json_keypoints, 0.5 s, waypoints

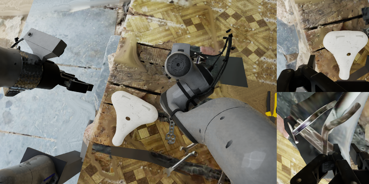R 658 -151 61, 39 -13 -91, -74 54 -40, 26. L 402 168 282, 25 -38 -89, -19 -92 34, 89. Camera 310 -60 819, 22 8 -97, 32 -95 0
{"right": {"points": [610.2, -136.0, 170.7, 674.7, -163.7, 70.7, 640.3, -138.6, 52.3]}, "left": {"points": [372.1, 213.5, 389.1, 391.6, 117.9, 300.7, 412.3, 217.9, 263.8]}}

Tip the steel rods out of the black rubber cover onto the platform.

{"right": {"points": [614.5, -132.6, 149.9, 665.9, -175.1, 47.4, 631.1, -150.0, 30.0]}, "left": {"points": [372.0, 213.4, 389.2, 391.4, 117.7, 300.8, 412.1, 217.9, 263.8]}}
